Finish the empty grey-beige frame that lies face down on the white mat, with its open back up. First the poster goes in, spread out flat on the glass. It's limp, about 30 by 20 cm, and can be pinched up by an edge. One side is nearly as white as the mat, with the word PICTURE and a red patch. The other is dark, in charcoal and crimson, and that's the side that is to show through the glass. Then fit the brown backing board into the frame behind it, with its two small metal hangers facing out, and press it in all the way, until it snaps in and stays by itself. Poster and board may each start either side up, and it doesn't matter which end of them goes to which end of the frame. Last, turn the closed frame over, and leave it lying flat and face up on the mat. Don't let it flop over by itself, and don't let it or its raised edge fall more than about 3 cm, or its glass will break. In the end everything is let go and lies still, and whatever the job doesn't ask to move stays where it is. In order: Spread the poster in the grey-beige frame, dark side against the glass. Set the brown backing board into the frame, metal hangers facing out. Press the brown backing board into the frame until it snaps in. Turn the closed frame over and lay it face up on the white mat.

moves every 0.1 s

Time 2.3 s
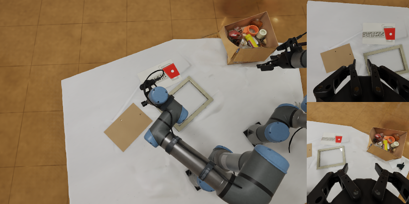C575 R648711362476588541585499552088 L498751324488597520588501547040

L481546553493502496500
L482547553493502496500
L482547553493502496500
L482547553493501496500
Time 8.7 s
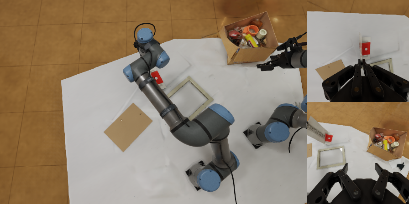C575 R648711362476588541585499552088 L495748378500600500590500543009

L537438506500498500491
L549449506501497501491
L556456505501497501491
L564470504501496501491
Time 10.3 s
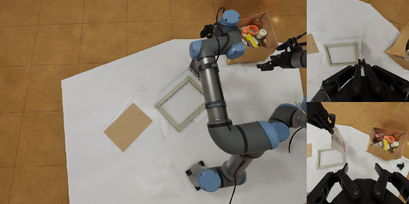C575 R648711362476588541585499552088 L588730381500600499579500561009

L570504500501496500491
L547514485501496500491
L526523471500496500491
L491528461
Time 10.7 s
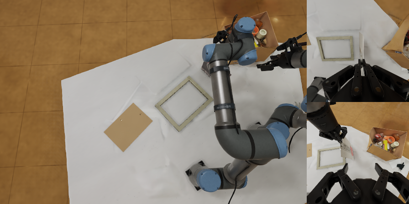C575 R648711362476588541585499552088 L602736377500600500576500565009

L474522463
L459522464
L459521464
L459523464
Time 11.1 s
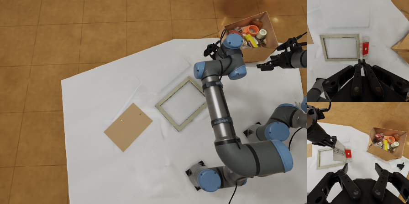C575 R648711362476588541585499552088 L590746362500600500575500566009

L460523465
L460524465
L460524465
L460525465
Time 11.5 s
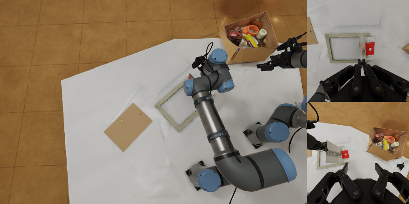C575 R648711362476588541585499552088 L575755349500600500575500566009

L460525466
L462527467
L463529468
L465531470
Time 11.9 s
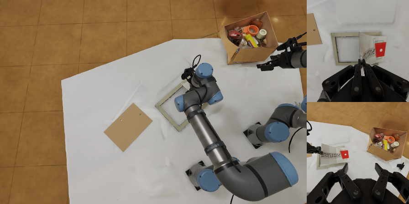C575 R648711362476588541585499552088 L562765337500600500575500566009

L467532472
L469533473
L469533473
L471531475
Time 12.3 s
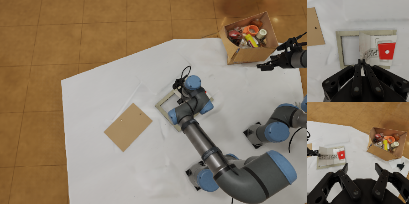C575 R648711362476588541585499552088 L550778327500600500575500566009

L473528477
L480521483
L485515488
L493507495
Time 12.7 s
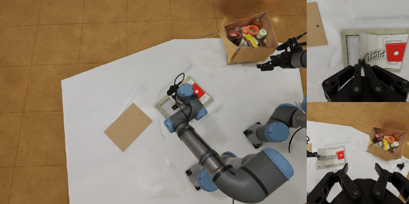C575 R648711362476588541585499552088 L544785321500600500575500566009

L497503498
hold
hold
L494508495
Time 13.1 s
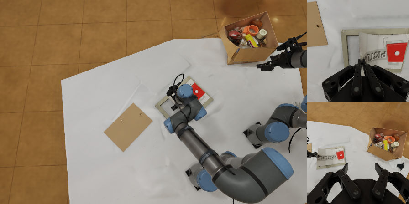C575 R648711362476588541585499552088 L543786321500600500575500566009

L488515490
L482522486
L482523486
L483524486
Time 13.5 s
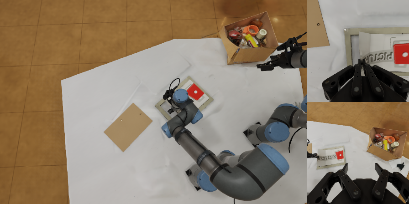C575 R648711362476588541585499552088 L537793316500600500575500566009

L484524487
L487522489
L490521491
L493519493
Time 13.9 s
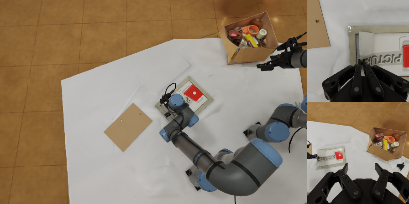C575 R648711362476588541585499552088 L533800313500600500575500566009

L493518494
L494517495
L494516495
L496510497
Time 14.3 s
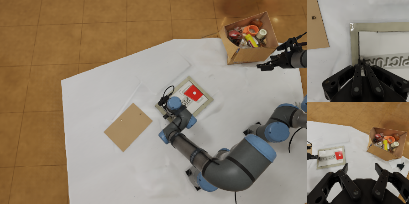C575 R648711362476588541585499552088 L531807311500600500575500566009

L498504498
hold
hold
hold
hold
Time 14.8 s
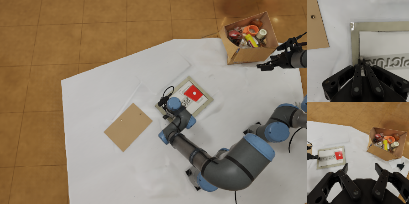C575 R648711362476588541585499552088 L531807310500600500575500566009

L500500500500500500517
L500500500500500500517
L500500500500500500517
L500500500500500500508
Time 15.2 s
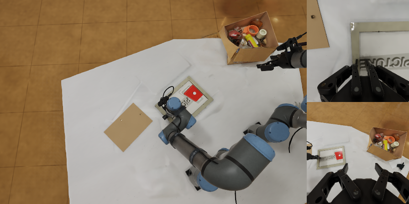C575 R648711362476588541585499552088 L531807310500600500575500566026

hold
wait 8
L500489500
L500478500
L499473501
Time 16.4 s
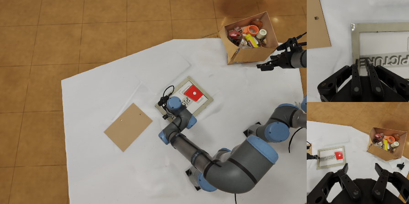C575 R648711362476588541585499552088 L531803310500600500575500566026

L499477501
L499487501
L499493501
hold
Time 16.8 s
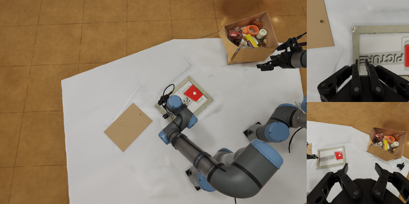C575 R648711362476588541585499552088 L531799310500600500575500566026

hold
hold
R489506496499499500465 L496491498500500500474
R477511493498499499465 L492482496500500500474
R458521487496498499467 L482473491500499501475
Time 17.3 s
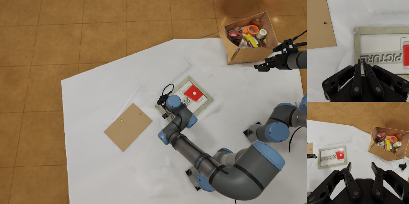C575 R643713360476589539585500553061 L529795309500600500575500566005

R448527484496497498484 L476472488500499501490
R438532481495496498500 L466476482
R436533480495497497500 L460482479
R434533480494497497500 L456490476499499501500
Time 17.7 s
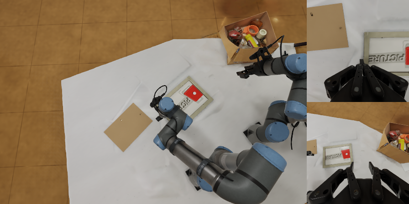C575 R621724354477592533582501557053 L516787303499600500575500566000

R435534479494497497500 L455495476
R434534479494496498500 L455500476499498501500
R434533479495497498500 L454504475
R434532479495497498500 L454505476
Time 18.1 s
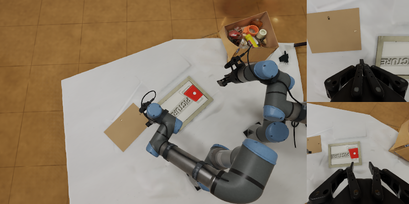C575 R598736346478594525580502560053 L500787294499600499574502568000

R434532480495497498500 L454506476499499501500
R434532479494496498500 L454506476
R434532479495496497500 L455506476499498501500
R434532479495497497500 L454505476
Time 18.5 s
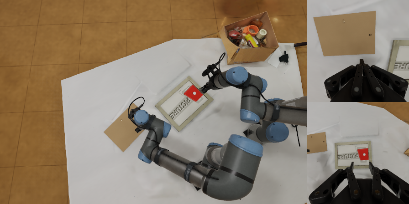C575 R574748339481596518577504563053 L484789286498600498572503569000

R434533480495497497500 L455505476499499501500
R434533480494497498500 L454505476
R434532479494497498500 L455506476499499501500
R434532479495497497500 L454506476
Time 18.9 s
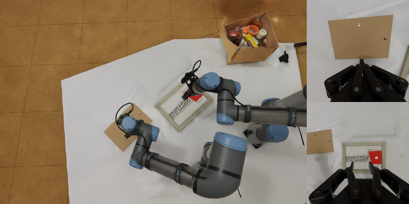C575 R550759332483598510575506566053 L467790277497600497572504570000

R434533479495497497500 L455506475499498501500
R434533479495497497500 L455507476
R435534479494497497500 L455509476
R434533479495497497500 L457512477499499500500
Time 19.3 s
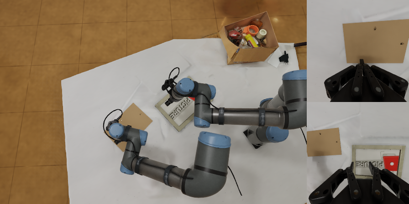C575 R530770325486599504573507568053 L453792270496600496571505571000

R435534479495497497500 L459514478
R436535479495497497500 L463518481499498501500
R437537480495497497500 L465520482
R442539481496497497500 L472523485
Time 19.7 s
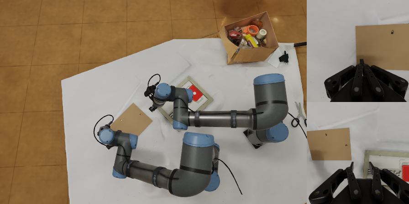C575 R504783318490599497571509570053 L438799262495600495569507572000

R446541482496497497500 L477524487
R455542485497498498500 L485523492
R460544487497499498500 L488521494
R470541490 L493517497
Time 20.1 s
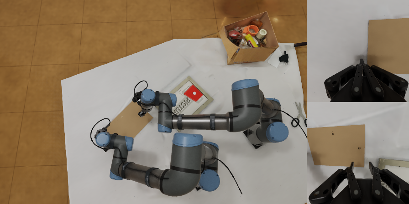C575 R487798313492599493569510571053 L432806259495600495569507572000

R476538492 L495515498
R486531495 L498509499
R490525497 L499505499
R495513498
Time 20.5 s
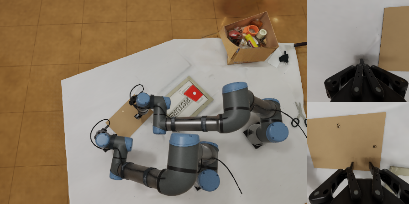C575 R482809311493599493569510571053 L431809258495600495569507572000

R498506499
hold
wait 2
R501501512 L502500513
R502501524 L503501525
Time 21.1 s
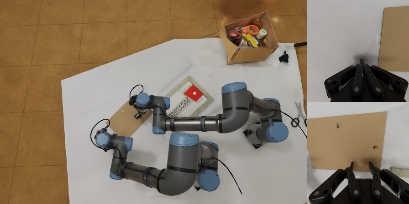C575 R482809313493599493569510571053 L432809260495600495569507572000

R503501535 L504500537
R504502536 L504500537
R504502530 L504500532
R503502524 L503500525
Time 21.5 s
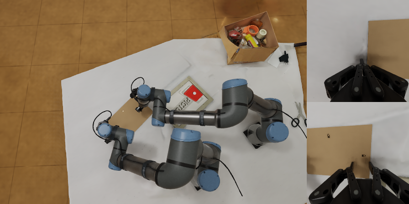C575 R483810324493599493569510571053 L433810272495600495569507572000

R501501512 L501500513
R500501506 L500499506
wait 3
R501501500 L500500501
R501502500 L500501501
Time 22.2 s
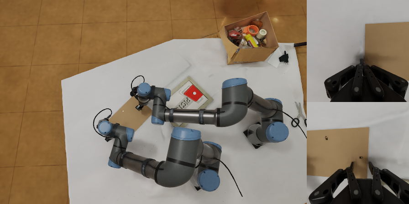C575 R483810327493599493569510571053 L433810275495600495569507572000

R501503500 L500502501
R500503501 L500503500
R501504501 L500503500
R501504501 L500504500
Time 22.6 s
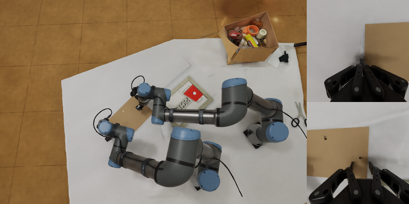C575 R484811327493599493569510571053 L433810275495600495569507572000

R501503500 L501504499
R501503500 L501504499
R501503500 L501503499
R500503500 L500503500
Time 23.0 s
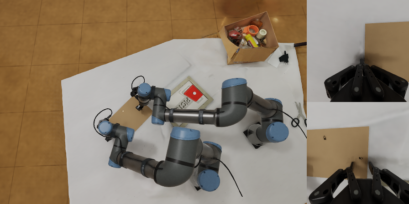C575 R484811327493599493569510571053 L433811275495600495569507572000

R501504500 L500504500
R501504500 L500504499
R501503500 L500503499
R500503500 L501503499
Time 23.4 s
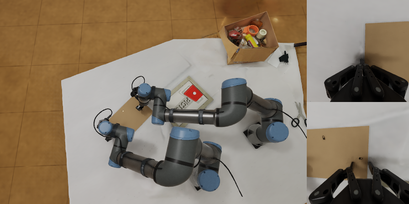C575 R484812327493599493569510571053 L433812275495600495569507572000

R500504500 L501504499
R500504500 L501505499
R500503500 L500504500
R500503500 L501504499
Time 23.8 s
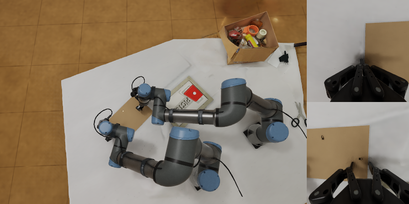C575 R484813327493599493569510571053 L433812275495600495569507572000

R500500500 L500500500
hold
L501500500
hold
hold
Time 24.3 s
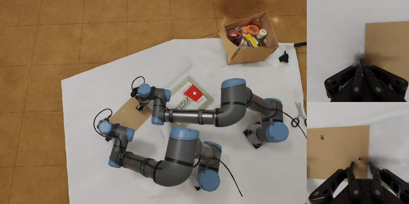C575 R484814327493599493569510571053 L433812275495600495569507572000

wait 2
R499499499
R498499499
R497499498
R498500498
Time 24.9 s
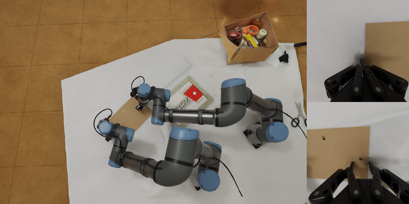C575 R483813327493599493569510571053 L433812275495600495569507572000

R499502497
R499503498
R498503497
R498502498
